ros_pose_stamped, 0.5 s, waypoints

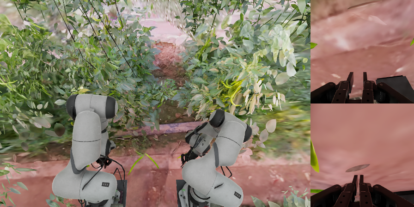R 235 -263 15, -48 51 -71, -72 -69 0, 7. L 210 337 145, -40 9 -91, -22 -98 0, 23. Camera -126 -11 1509, 54 -2 -84, -1 -100 2
right_pose: {position: {x: 0.2349, y: -0.2627, z: 0.0149}, orientation: {x: -0.851, y: 0.364, z: 0.349, w: 0.150}}
right_gripper: {position: 0.0074}
left_pose: {position: {x: 0.2102, y: 0.3366, z: 0.1450}, orientation: {x: -0.972, y: 0.109, z: 0.206, w: 0.025}}
left_gripper: {position: 0.0226}

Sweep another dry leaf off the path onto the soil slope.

right_pose: {position: {x: 0.2475, y: -0.2761, z: 0.0140}, orientation: {x: -0.851, y: 0.365, z: 0.347, w: 0.148}}
right_gripper: {position: 0.0076}
left_pose: {position: {x: 0.2102, y: 0.3367, z: 0.1450}, orientation: {x: -0.972, y: 0.110, z: 0.206, w: 0.025}}
left_gripper: {position: 0.0223}
